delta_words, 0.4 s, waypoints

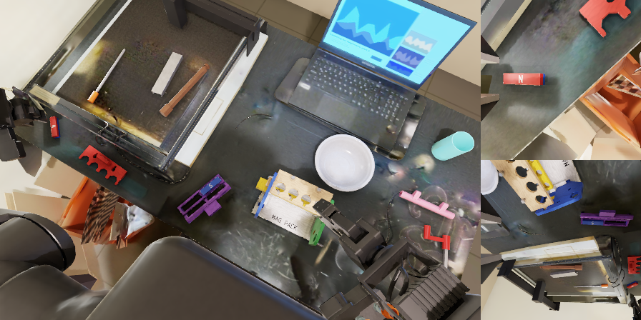R 166 585 60, -44 64 63, -48 -76 44, 33. L -595 796 351, -7 97 25, -96 1 -29, 33. Camera 899, 0 96 28, 100 0 0

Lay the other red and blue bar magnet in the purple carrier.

R right 0 tipaway 0 open 1 L left 3 down 77 away 11 cw 1 open 1
